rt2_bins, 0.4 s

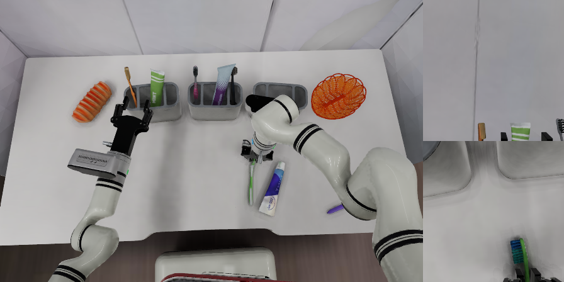R 368 -116 10, -2 0 -100, -19 -98 0, 14. L 465 199 189, 98 -20 -8, -20 -98 3, 48. Camera 151 21 877, 30 -1 -95, -2 -100 1

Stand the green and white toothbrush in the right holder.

0 129 127 128 127 128 127 255 128 128 128 128 128 128 51
